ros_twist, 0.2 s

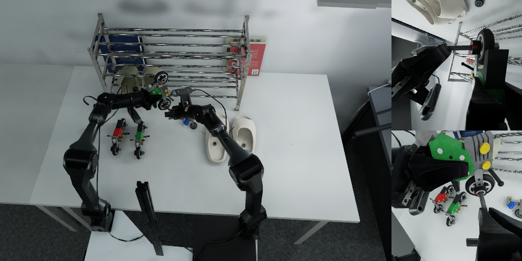R 386 31 251, 44 60 -67, 47 -79 -39, 8. L 436 96 288, 47 -81 -35, 80 56 -22, 23. Camera -349 -123 1351, 51 4 -86, 6 -100 -1

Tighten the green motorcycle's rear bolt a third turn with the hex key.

right_twist: {linear: {x: 0.003, y: -0.004, z: -0.007}, angular: {x: 0.59, y: 0.41, z: -0.14}}
right_gripper: {position: 0.000}
left_twist: {linear: {x: 0.000, y: 0.000, z: 0.000}, angular: {x: 0.00, y: 0.00, z: 0.00}}
left_gripper: {position: 0.000}
